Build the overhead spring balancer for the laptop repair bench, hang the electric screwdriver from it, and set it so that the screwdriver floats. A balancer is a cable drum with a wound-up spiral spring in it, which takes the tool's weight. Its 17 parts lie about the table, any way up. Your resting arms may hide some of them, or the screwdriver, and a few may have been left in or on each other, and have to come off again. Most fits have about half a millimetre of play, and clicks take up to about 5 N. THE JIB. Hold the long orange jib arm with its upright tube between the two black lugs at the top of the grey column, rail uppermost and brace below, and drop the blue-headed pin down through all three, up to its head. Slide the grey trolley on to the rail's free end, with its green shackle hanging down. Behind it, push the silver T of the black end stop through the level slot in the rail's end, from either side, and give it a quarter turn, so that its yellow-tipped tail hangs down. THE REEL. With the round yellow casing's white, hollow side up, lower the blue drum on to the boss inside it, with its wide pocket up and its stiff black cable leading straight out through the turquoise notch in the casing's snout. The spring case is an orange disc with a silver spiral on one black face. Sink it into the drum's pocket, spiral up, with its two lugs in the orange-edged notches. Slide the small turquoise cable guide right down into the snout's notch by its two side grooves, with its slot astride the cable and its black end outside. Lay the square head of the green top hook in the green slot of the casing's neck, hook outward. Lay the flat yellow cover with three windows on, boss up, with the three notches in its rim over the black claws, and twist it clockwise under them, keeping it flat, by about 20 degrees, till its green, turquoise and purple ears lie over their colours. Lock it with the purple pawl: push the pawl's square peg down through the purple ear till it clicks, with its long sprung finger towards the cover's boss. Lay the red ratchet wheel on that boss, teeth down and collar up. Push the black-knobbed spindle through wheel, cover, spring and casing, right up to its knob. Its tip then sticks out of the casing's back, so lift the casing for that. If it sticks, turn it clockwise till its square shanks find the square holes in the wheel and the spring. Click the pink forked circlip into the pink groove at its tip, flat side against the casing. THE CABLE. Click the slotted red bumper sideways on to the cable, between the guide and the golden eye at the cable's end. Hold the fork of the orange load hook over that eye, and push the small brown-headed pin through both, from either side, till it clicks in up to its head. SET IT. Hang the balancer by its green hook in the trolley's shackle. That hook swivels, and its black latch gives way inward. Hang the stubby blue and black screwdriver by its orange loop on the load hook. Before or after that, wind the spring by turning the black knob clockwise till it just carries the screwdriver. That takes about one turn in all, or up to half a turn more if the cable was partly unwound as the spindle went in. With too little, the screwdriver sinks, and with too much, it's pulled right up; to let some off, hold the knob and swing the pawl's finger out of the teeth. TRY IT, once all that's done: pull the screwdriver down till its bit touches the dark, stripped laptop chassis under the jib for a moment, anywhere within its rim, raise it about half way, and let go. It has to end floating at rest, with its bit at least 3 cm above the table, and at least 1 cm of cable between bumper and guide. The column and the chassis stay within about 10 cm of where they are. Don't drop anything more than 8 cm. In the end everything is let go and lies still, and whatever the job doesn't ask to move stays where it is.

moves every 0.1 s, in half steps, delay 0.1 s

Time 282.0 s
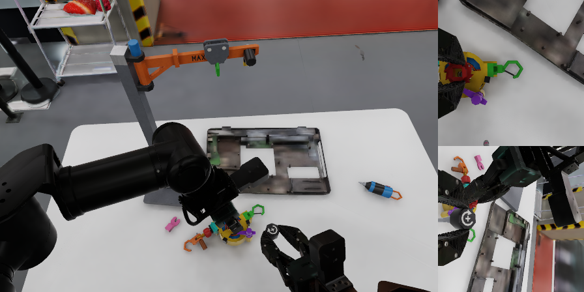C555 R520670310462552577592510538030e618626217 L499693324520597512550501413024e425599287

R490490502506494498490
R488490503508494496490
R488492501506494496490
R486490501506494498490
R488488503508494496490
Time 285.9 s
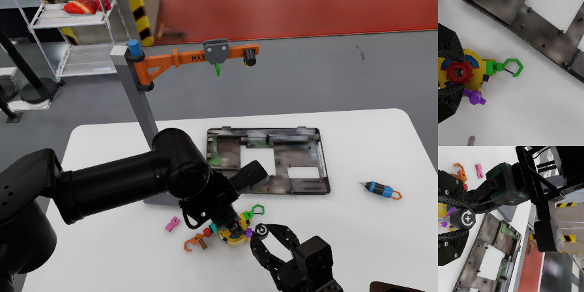C555 R514667310457548577588503547030e617627219 L500696323521597512550500414033e424601286

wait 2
L500496500
L500494500
L498482498502500498500
L498468500
L492470496509496488500
L488478491515494479500
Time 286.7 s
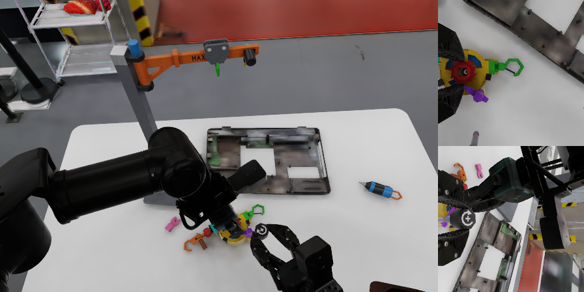C555 R514667310457548577588503547030e616628219 L500692323523596515551501414033e420600285

R485500513 L477496479515492475505
R471500527 L479502477517492473505
R454498542 L477504475519492471506
R450496548500498500490 L479502473517494473500
R462494534 L485504477509496484500
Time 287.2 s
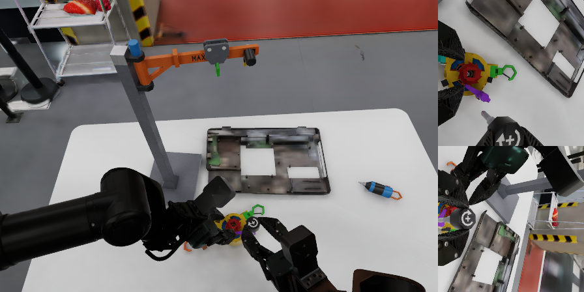C555 R509668315458548577588502547030e610634223 L495690320543584533557503418038e397606271

R469494529 L489506481507496486500
R469502525 L491500488511496482500
R469502525 L483508481509496484500
R475500519 L489506483506496490500
R483506513500498498490 L489504483507496488505
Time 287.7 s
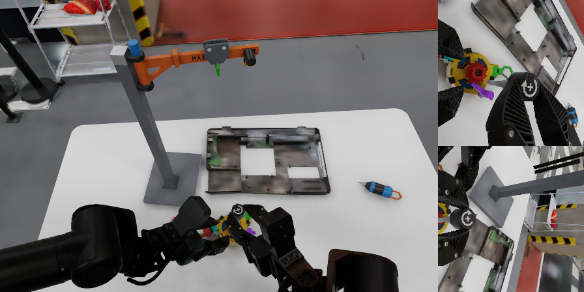C555 R501668322457548577588502547030e602640231 L492691317553573542561502420039e386609258

R486510509 L489502485511496484505
R488512507 L483508483509496484500
R490512506 L489508483507498488500
R494512504 L489506487506496490500
R496514500 L491504488507496486500
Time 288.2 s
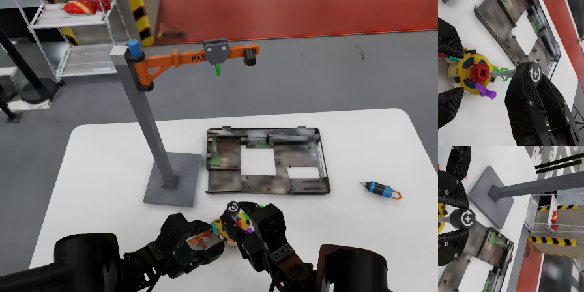C555 R499670324457548577588501548030e599642233 L489690315560562550563501423043e381610249

R496516498 L489506485507496486500
R496514498 L490510492502498494500
R498508498 L496508494
hold
hold
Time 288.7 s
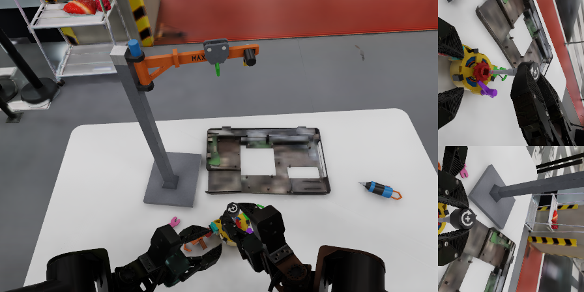C555 R499672324457548577588501548030e599642232 L488691313563556554565500424043e379611245

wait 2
R498506498500502502490
R496510500
R496520498
R498522500
R500524498
R500524498
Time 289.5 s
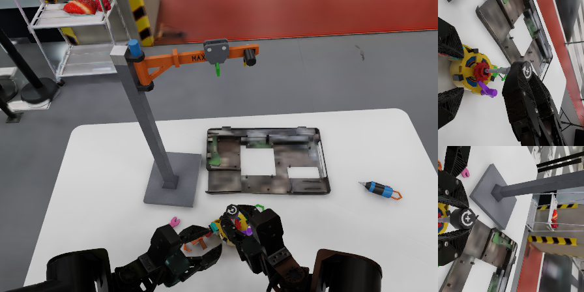C555 R498676325458547577588502547030e598643231 L488691313563556554565499424043e379611245

R500524498
R500522498
R500514498
R498510498
R498510500
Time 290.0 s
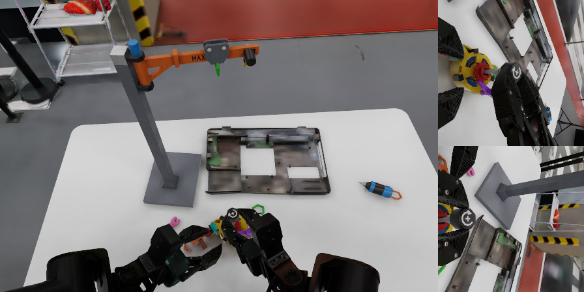C555 R499680324458548577588502547030e598643230 L488691313563556554565500424043e379611245

R498510500
R500508500
R498506500
R498506498
R498506498
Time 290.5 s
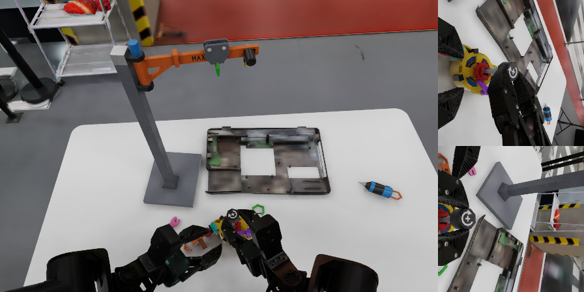C555 R498682324458548577588502547030e598644229 L488691313563556554565500424043e379611245

R500506498
R500506500
R500508500
R500506500
hold
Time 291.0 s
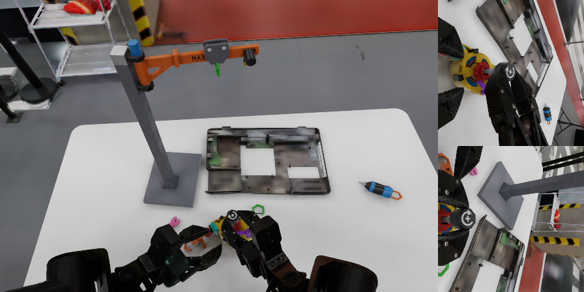C555 R498683324458548577588502547030e598644229 L488691313563556554565500424043e379611245

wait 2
R498502500
R498504498
R498506498
R500506500
R500506500
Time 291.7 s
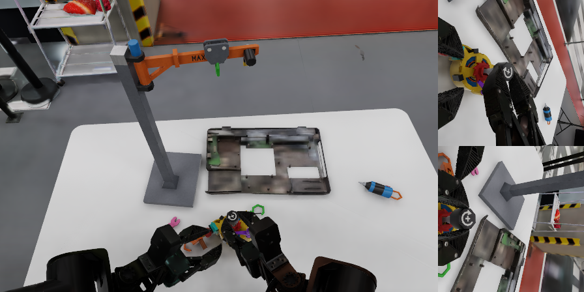C555 R498684324458548577588502547030e597644229 L488691313563556554565500424043e379611245

R502506500
R500508500
R502508500
R500508500
R500508500
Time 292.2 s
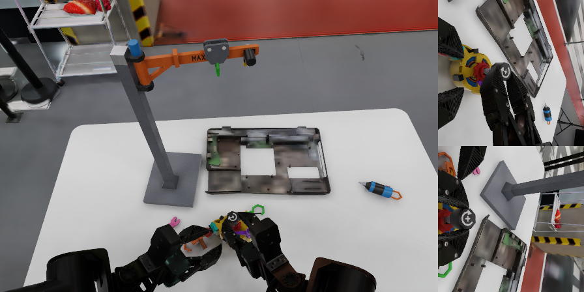C555 R498686324458548577588502547030e597644229 L488691313563556554565500424043e379611245

R500508500
R500508498
R500510498
R500512500
R500512500
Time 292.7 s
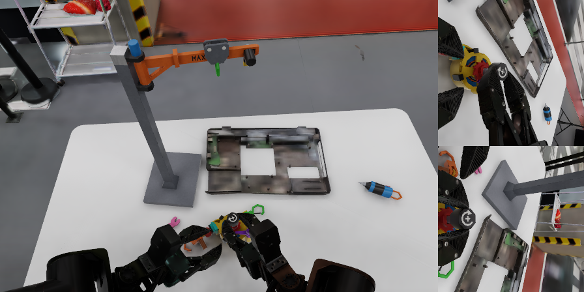C555 R498688324458548577588502547030e597644228 L488691313563556554565500424043e379611245

R500510500
R500508498
R500506498
hold
hold
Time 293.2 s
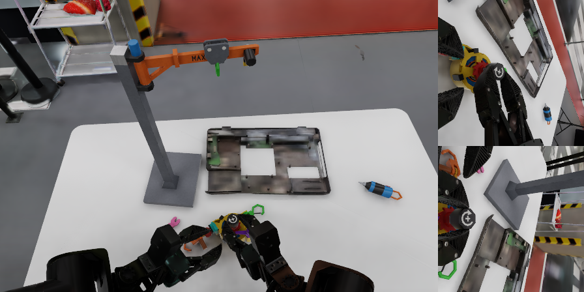C555 R498689324458547577588502547030e597645228 L488691313563556554565500424043e379611244

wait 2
L486488491498498498500
L475476481498496498500
L477474485492488490500
L488478489487482481500
L492486494483480477500
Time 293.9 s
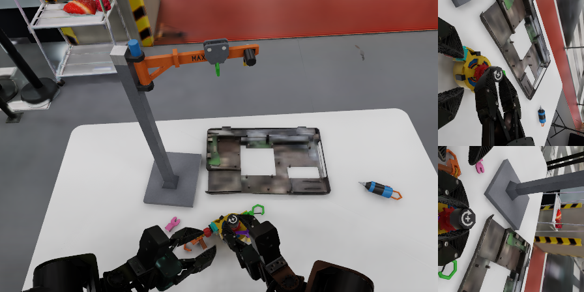C555 R499690324458548577588502547030e597645228 L484687310563554555569493428043e376608241

L496488496481478477500
L496490500479478477500
L500488498479480475500
L498488500481480475500
L498490498481480475500
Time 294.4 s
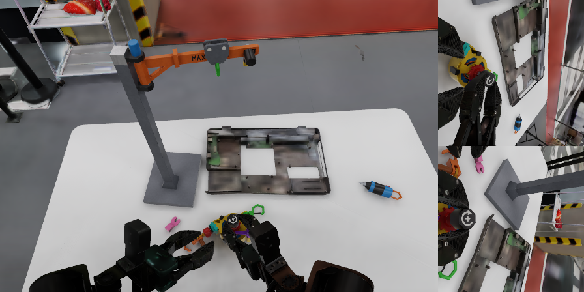C555 R499690324458548577588502547030e597645228 L484683311564550558577465446043e375608237

L498490498481480475500
L498490498479480475500
R500500500498500500514 L500488498479480473500
R500500500498500500513 L500486500481480473500
R502496494500500500511 L498488498479482475500
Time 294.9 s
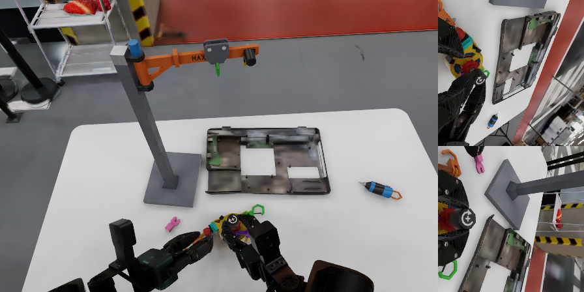C555 R498690324458548577588502547034e597644228 L483680311564545562573439469043e375609235

R506488492502500500505 L498488498479482475500
R515484479500498500509 L498486502481482473500
R521478469500496498508 L500488498479482473500
R519486481498494496526 L498488500479482473500
R510496492498490496522 L500486500479484473500
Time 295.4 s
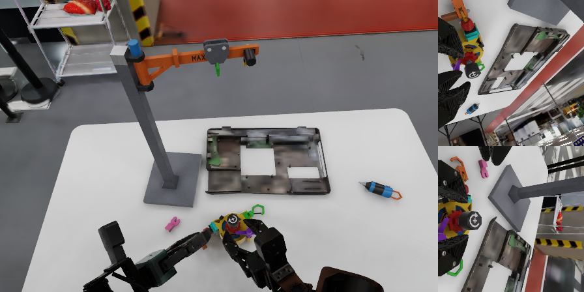C555 R501687319456549575587502550050e601642226 L483676312564541564559419493043e375609234

R506498504498488496535 L498486500479484473500
R506500508498488496526 L498484500481484473500
R505500512498482494524 L498486500479484473500
R507508512496474492513 L498484500479484473500
R511508517496468492507 L498482502479484473500
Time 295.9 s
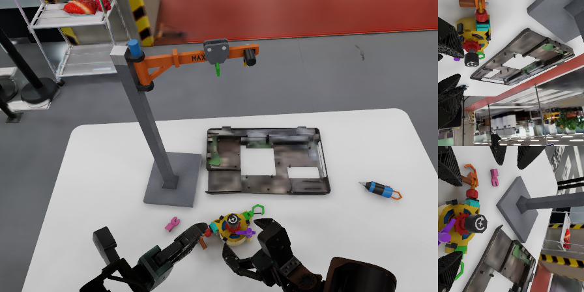C555 R501689318447553566578501562091e605638230 L483672312565537567536408517043e374609232

R513510517496466490500 L498482500479484473500
R513510521498466490500 L498480502479486473500e497498486
R509508520498466492500 L498482500479486473500
R511510521498466494500 L496480502479486473500
R511508521500464494500 L498480500477488473500
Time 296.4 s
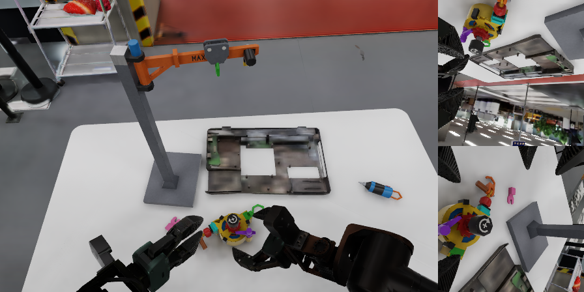C555 R501693319432560543553500585095e609631240 L482668313564534569508408538043e373608230

R513510521500464496500 L498476504479488471500
R511510521502464498500 L498474504479486471500
R507510520502464498500 L498474504479488473500
R505510518500464500500 L500470502479490473500
R505510520502466502500 L496468504479490473500
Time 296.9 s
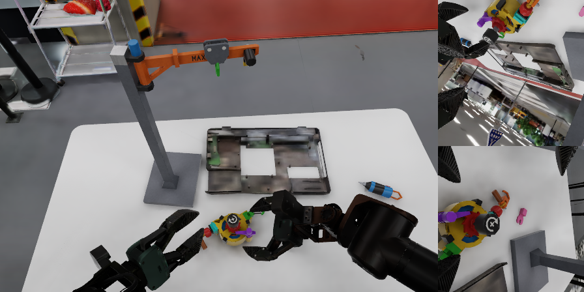C555 R503697320422561516520501598095e606628249 L482661314565530570479419555043e373607228

R505512518502466504500 L496466504477488471500
R503510516502468504500 L490462506475486469500e546612364
R503508518502476504500 L474458509477484469500e557608363
R501504516502482504500 L463464512481484475500e560586381
R501502512500488502500 L470480509491488486500
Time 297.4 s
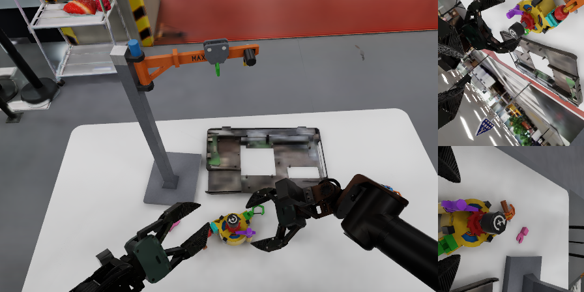C555 R504700322419558493492501600095e597629258 L484653314568527568460436565043e379623210

R500500510500492502500 L490482504494494490500
R500498510502492502500 L498486500494498492500e531532471
R500500508502492502500 L500484502496498492500e535534474
R498498508502492502500 L498484504496498494500
R500500508500492502500 L498484502496498494500
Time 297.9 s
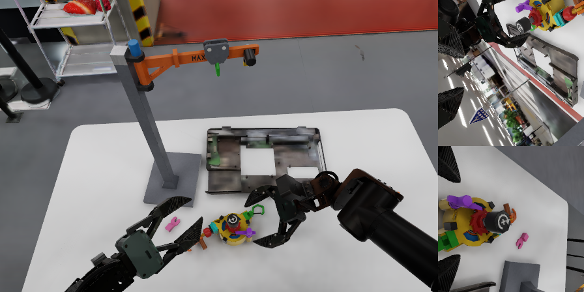C555 R505701323419557485483500598095e592630261 L481649316567525570452443567043e388632199

R500498508500492502500 L500484502496498492500e539532478
R498498508 L502490500e535528480
R498496508 L500496502
R500496504
R500494504
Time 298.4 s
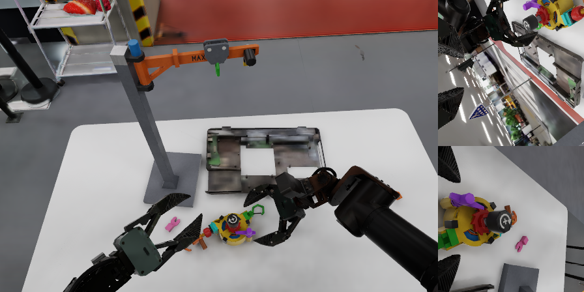C555 R504702323419556482478501598095e588631264 L481646316567524570449447567043e393637196

R500494504
R500496504
R500498504
hold
hold
hold
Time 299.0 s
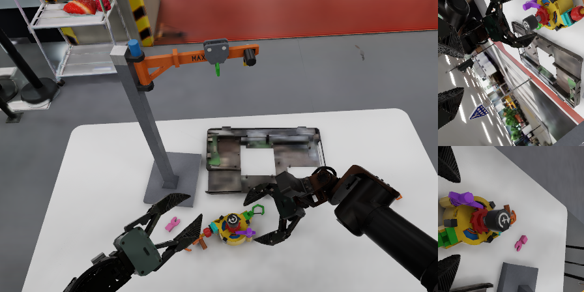C555 R504702324419556482478500598095e588631264 L481646316567524570449447567043e393637196

hold
R484512497
R472522495
R474518491
R480518491
R482518493
R480516491
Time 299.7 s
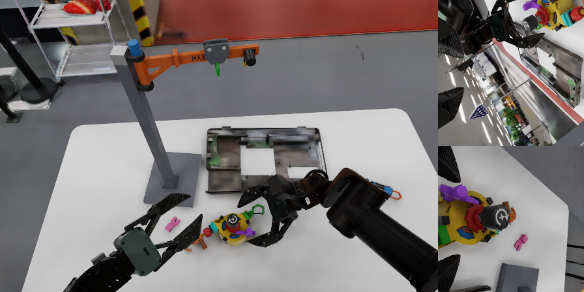C555 R500705323419556482479500598095e585632265 L481646316567524570449447567043e393637196

R484514493
R486512493
R490510494
R490510494
R488512493
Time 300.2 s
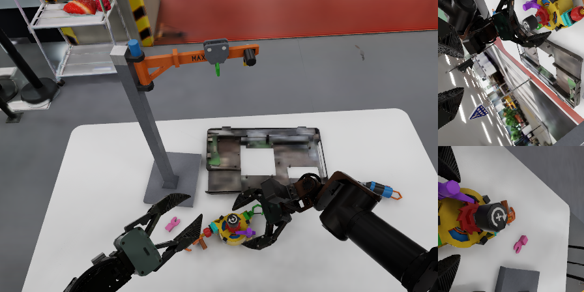C555 R496707323419556482479500598095e582633265 L481646316567524570449447567043e393637196

R488512493
R494508494500498500460
R498504496500500500460
R498502496500500500460
R500502496500500500460
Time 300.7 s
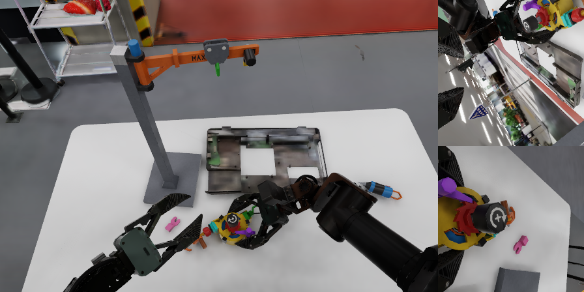C555 R495709322419556482478500598080e580634265 L481646316567524570449447567043e393637196

R500502496500498500460
R500502496500498500460
hold
hold
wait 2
R500488498
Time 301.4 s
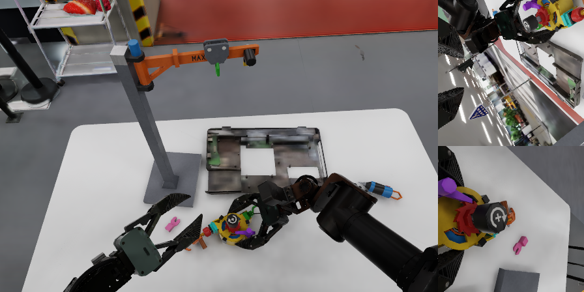C555 R495708322419556482478500598080e581634265 L481646316567524570449447567043e394637196

R500472498
R500452504 Le533522484
R498436510 Le545530478
R497434518512508503490 L496496502
R499438524520514503490
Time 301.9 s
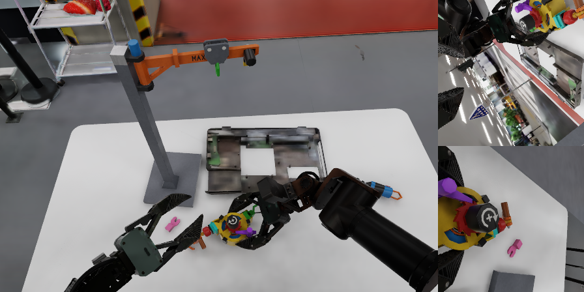C555 R495702321420557482479500598080e587631264 L481646316567524570449447567043e398640194

R505444520528516501490 Le547528482
R507452520534520502490 Le561536477
R505450520534520502490 L498500504
R507452518532520500490
R505450520534520500490 Le551524484
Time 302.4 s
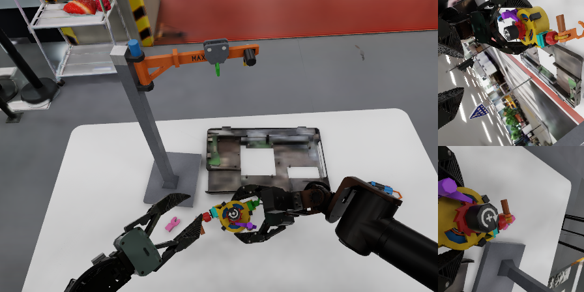C555 R496692327420559512495474597080e601627256 L481646316567524570448447567043e404643192

R505450520534520498490 Le561530481
R503452518534520498490 L498498502
R501448518534520498490
R503450518534520498490 Le543516490
R501450518534520496490 Le549520488
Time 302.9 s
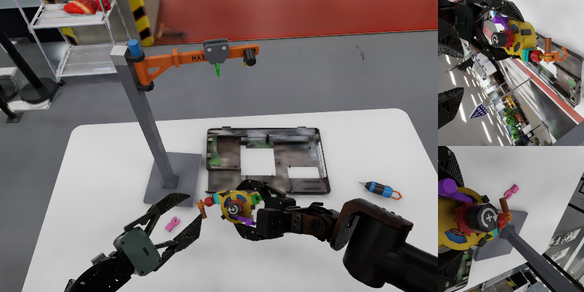C555 R499682332428554545512446584080e608626249 L481646316567524570449447567043e410646190

R501452516532520496490
R497450516532520496490
R499450518532520496490
R495450516532520496490 Le526510495
R497450516532522494490 Le524508495
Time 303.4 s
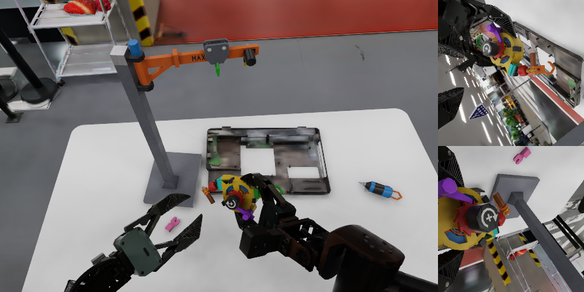C555 R501673338444541572522424561080e607629246 L481646316567524570449447567043e414648189

R493450516532520494490
R493448516532520496490 L510504510
R497448518532522494490 L519506519
R495454514526518495490e455522522 L525504523
R491460514522514497490 L525502523
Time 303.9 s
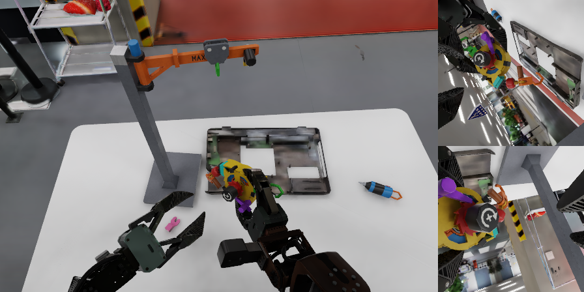C555 R503663342464523590524409533080e598636248 L483647318567524570449447567043e417650191

R497464516518512497490 L521502519
R497468512516510497490 L517500515
R498474510510506498490 L512500509
R498476510510504500490 L510500508
R501474512512506501490 L512500511
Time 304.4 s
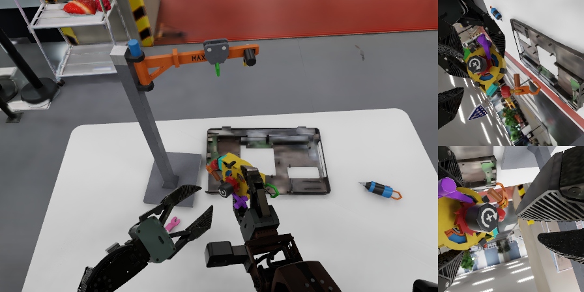C555 R503659343472515595523405521080e591639251 L487649322567524570449447567043e419652196

R503474512512508499490 L514500511
R500474510512508499490 L514500511e497504518
R500474510512508499490 L512500509e493502516
R500478508508504500490 L508500504
R498482506 L506498500
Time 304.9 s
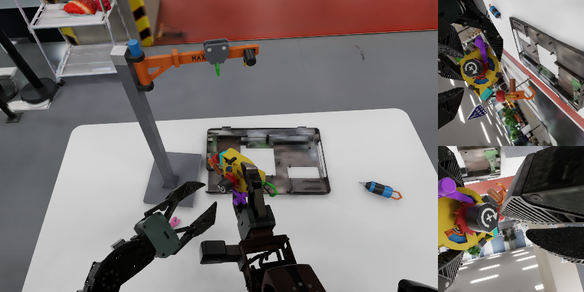C555 R503657345479509597522403513080e587641251 L488649324567524570449447567043e418652199

R500482506 L504496500
R500482506 L504496500
R500482506 L504496500
R500486504 L506496500
R500490502 L504496500
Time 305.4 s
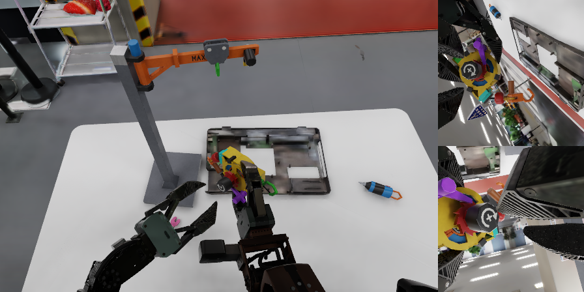C555 R503656345479507597522403512080e587641252 L489649324567524570449447567043e418653199

R500494502
hold
hold
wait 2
L506502508494498494500
L513506517489494487500
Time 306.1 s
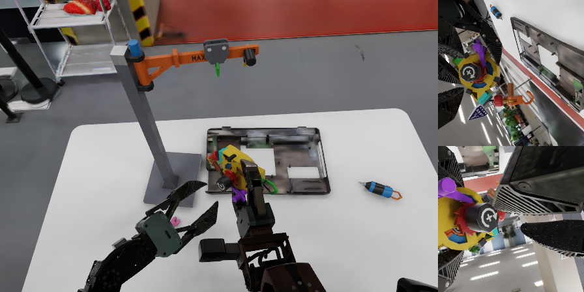C555 R503655345479507597522403512080e587641252 L489649325567524570448448568043e419653199

L521510521485494483500
L521508519485496483500
L515506515489496487500
L513504513492498492500
L514506511494498496500e497502518
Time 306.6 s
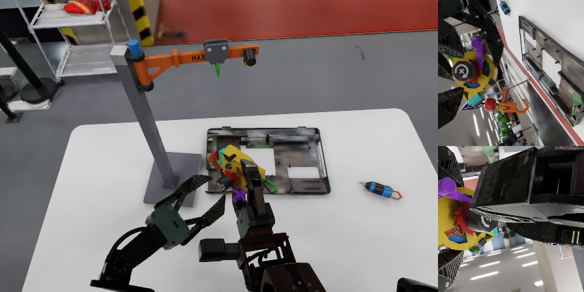C555 R503655345479507597522403512080e587641252 L493651329567524571440462570043e426656203

L512506511496498496500e493502518
L508504504
L506506504
L510504506
L508504504500500500460
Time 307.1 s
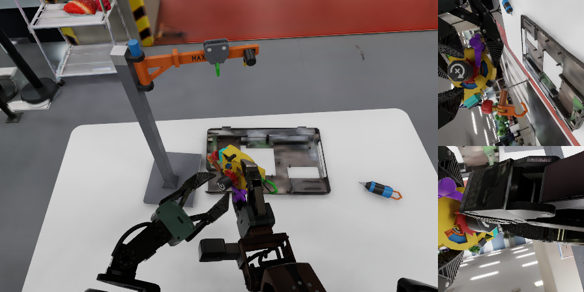C555 R503655345479507597522403511080e587641252 L495651331567524571438465570043e426656206

L502502502500500500460
L500504500498500500465
L498504502498500500471
L498504502500500500471
L498504502500500500471
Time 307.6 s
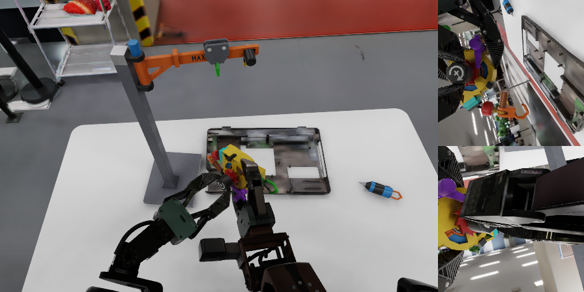C555 R503655346479506598522403511080e587641252 L496651332567524570438465570030e427657207

L500504504
L502504504
L500504504
R496500498 L500504504
R496500498 L500504504
